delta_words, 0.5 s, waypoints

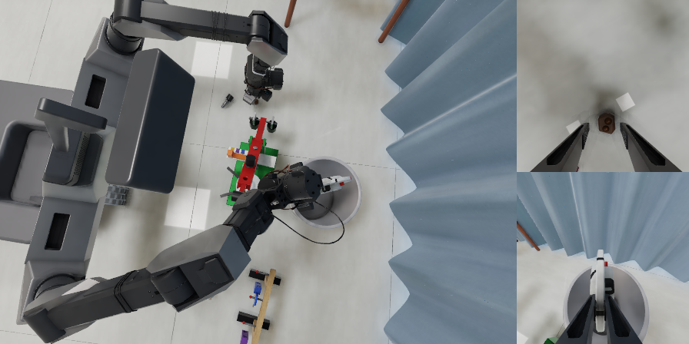R 155 709 81, 69 71 14, 22 -2 -98, 10. L -11 1051 485, 0 100 0, -58 0 -81, 40. Camera 1080, 0 99 16, 100 0 0

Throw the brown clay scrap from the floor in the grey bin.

R right 0 tipaway 0 close 10 L left 2 down 14 near 1 tipaway 0 close 5
